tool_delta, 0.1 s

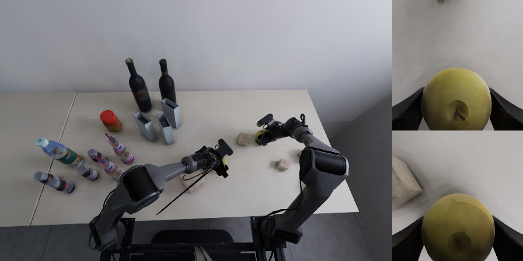R 357 823 421, -19 94 28, 81 0 58, 71. L 123 821 287, 35 90 26, 58 1 -81, 71. Camera 861, 2 88 48, 100 -2 0

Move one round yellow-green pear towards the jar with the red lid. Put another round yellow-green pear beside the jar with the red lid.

R501500498500500500494 L500500498500500500495
